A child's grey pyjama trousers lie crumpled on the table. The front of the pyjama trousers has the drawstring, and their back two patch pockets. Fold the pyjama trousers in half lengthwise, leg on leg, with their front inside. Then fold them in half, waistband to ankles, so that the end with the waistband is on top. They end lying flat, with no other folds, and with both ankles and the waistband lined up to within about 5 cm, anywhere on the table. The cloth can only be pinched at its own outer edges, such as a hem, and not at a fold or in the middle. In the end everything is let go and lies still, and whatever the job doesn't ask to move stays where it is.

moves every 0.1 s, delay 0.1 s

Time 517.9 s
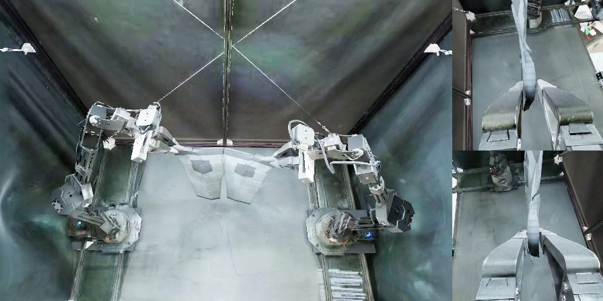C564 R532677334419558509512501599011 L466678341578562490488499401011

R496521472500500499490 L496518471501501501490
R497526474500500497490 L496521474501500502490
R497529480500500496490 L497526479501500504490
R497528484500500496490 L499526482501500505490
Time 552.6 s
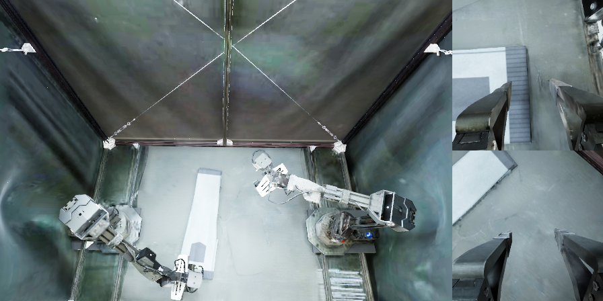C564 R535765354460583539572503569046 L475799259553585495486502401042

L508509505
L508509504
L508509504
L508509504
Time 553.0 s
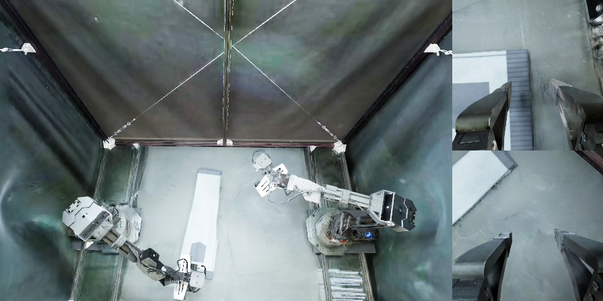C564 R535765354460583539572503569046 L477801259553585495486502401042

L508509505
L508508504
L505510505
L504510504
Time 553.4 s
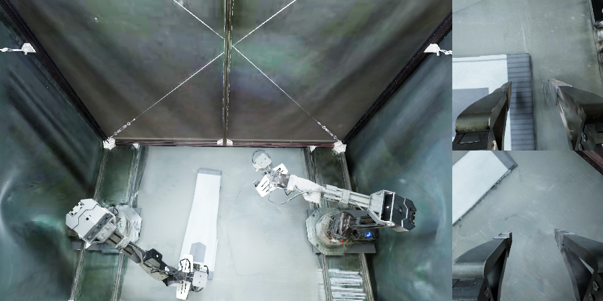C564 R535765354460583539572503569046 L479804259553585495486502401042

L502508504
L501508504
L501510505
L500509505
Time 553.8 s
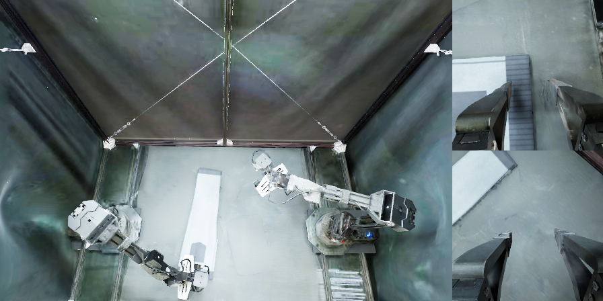C564 R535765354460583539572503569046 L480805259554584494486502401042

L500510505
L499512506
L498511507
L498512507
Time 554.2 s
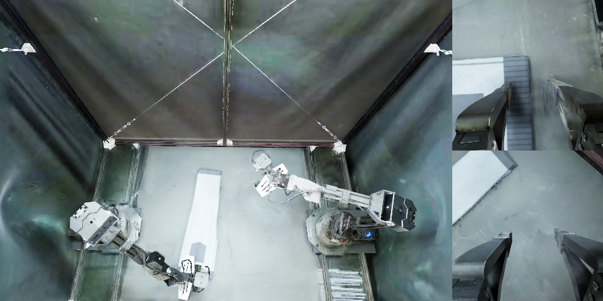C564 R535765354460583539572503569046 L480807259554584494486501401042

L498513507
L498512507
L497513507
L497513507
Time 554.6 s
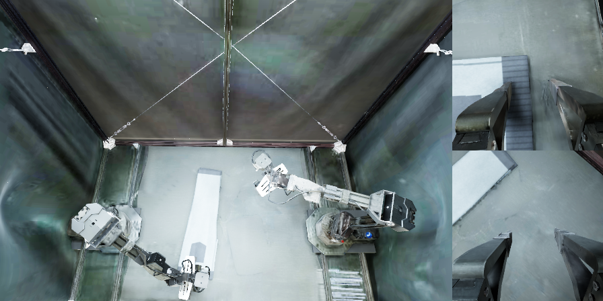C564 R535765354460583539572503569046 L481809259554584494486501401042

L500500500500500500500
L500500500
hold
hold
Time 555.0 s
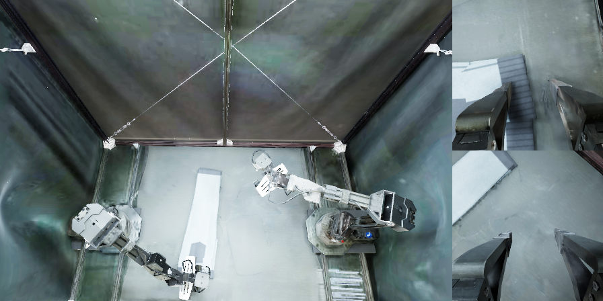C564 R535765354460583539572503569046 L481809258555583494486501401042

L501499502
L500498502
L499499500500500500460
L500498501500500499460
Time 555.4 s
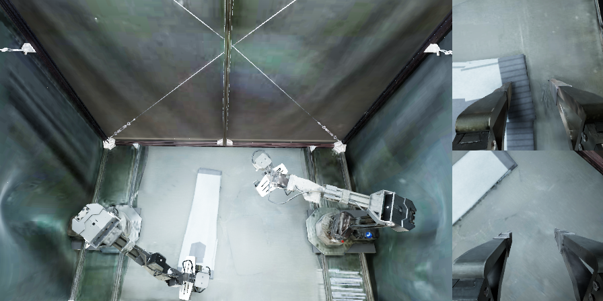C564 R535765354460583539572503569046 L481809258554584494486501401042

L500498500499500499473
L499500501500500500490
L499499502500500500490
L499500502500500500490
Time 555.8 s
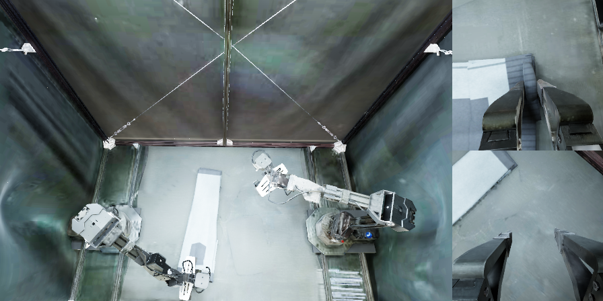C564 R535765354460583539572503569046 L481808258555583493486501401011

L499499502
L499500502
hold
hold
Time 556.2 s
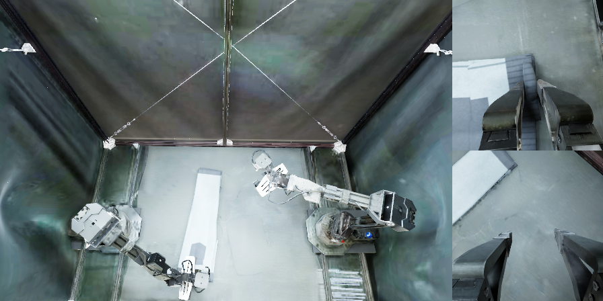C564 R535765354460583539572502570046 L481808258555583493486501401011

hold
L500479508500499501490
L501457514501498502490
L503443525500497502490
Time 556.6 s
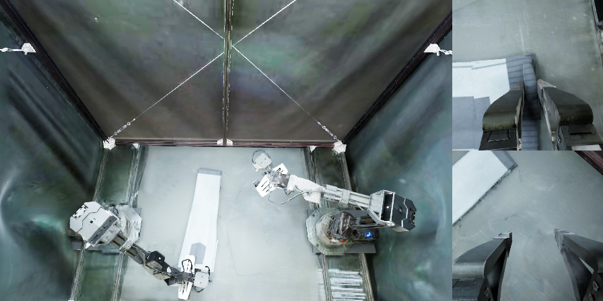C564 R535765354460583539572502569046 L481805260554584494485503401011

L505440529498496501490
L505442533497497501490
L505444535498497500490
L506445536
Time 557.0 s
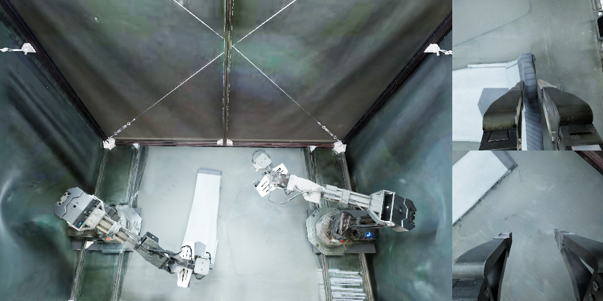C564 R535765354460583539572502570046 L481785271553585496487503401011

L506445535
L507448539
L507451543497499500490
L507454546496499500490
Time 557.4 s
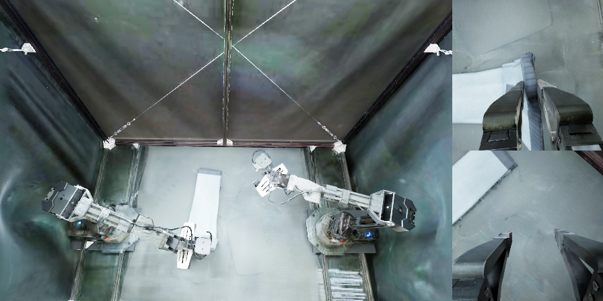C564 R535765354460583539572502570046 L482768285552585496488503401011

L508455548496498499490
L507465544495499499490
L506472538495499499490
L507477535495499500490
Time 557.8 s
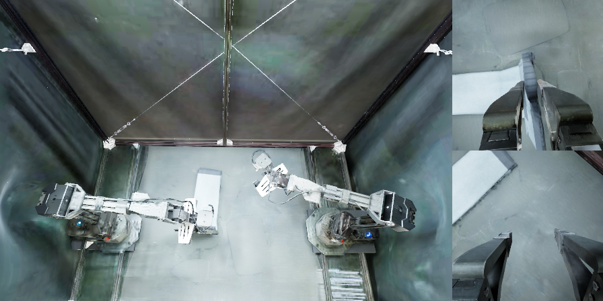C564 R535765354460583539572502570046 L484755302552585494489499401011

L506483523496500499490
L507490524496500500490
L508495529495500500490
L509496538494500500490
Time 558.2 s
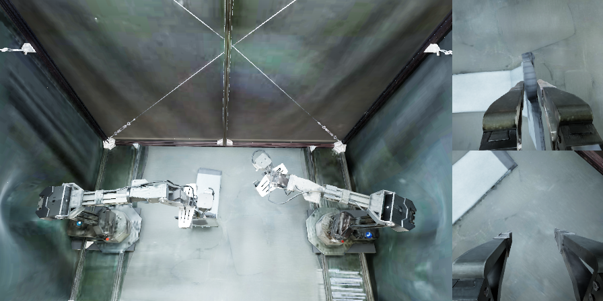C564 R535765354460583539572502570046 L484750313552585490489495401011

L507497528495499500490
L508501527494499500490
L509506528492501500490
L509509538491500501490
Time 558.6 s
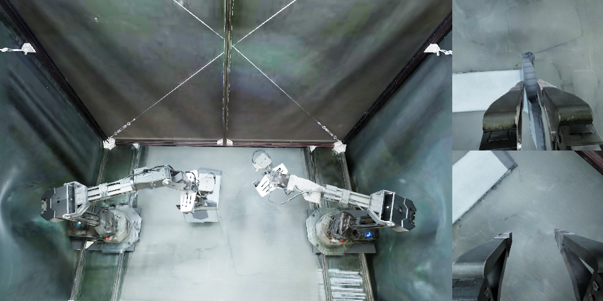C564 R535765354460583539572502570046 L485750324552584485490489401011

L508506528493499500490
L508509526493500500490
L509513526492501500490
L509518534490500500490
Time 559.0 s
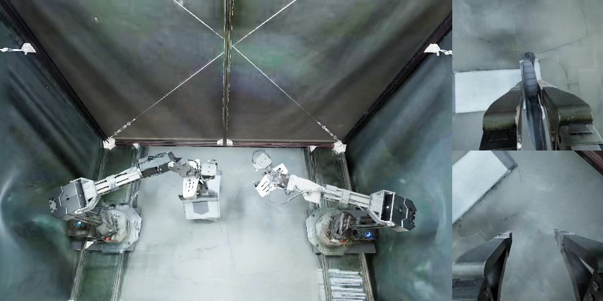C564 R535765354460583539572502570046 L485753334551584479490481402011

L507511526493499500490
L507514523493500499490
L508519524492501499490
L508524531490500500490
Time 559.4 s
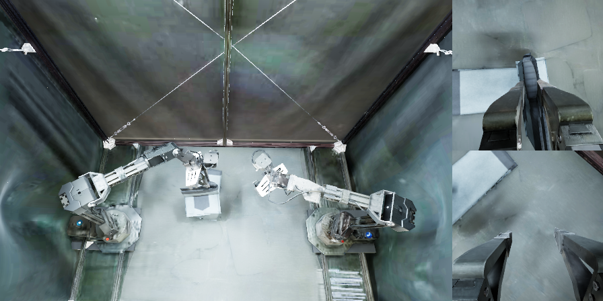C564 R535765354460583539572502569046 L486759344550582472491473404011

L507515524493499500490
L507517522492500499490
L508521522491501499490
L508526528490500499490
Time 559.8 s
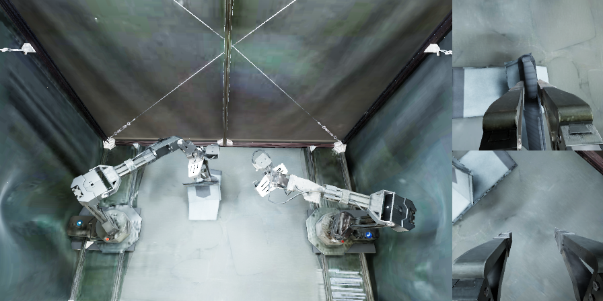C564 R535765354460583539572503569046 L487766352549580465492464407011

L506517522493499499490
L506519520493500499490
L507524520491501499490
L507529525490500499490
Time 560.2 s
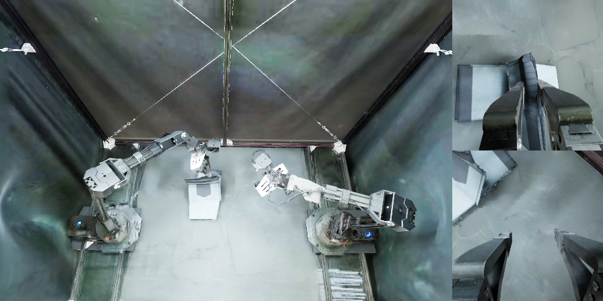C564 R535765354460583539572503569046 L487773359549577460493457410011

L506518520493500498490
L506518517494500498490
L507523516493501498490
L506525517492500499490
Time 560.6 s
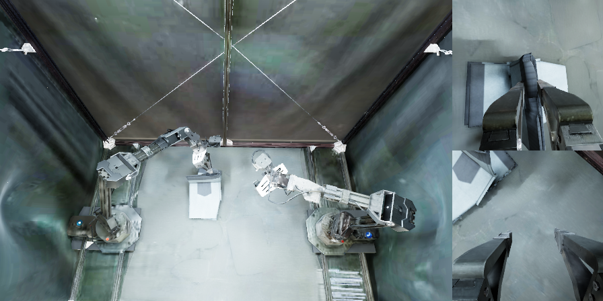C564 R535765354460583539572503569046 L488783367549573452494448415011

L506522516493500499490
L505512510496500498540
L505503504498501497540
L506498500500501497533
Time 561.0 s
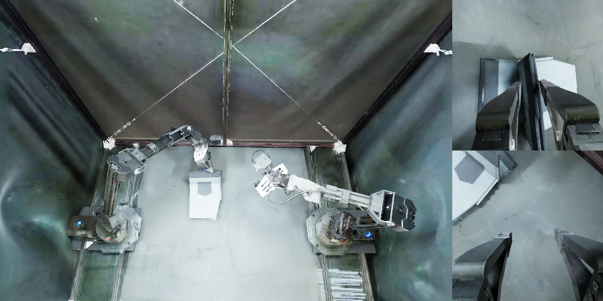C564 R535765354460583539572503569046 L488791371548570448495442418029

L505497500500501498513
L505497500
L505498500
L504499500
